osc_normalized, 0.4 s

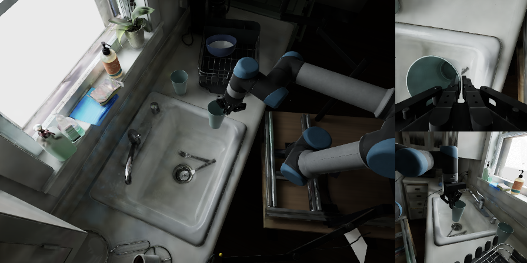R 391 -80 214, 13 -2 -99, -98 17 -13, 4. Camera 475 498 1142, 3 -45 -89, -100 -8 0

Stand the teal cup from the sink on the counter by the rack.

[-0.155, -0.334, -0.175, 0.002, -0.003, -0.260, 1.00]
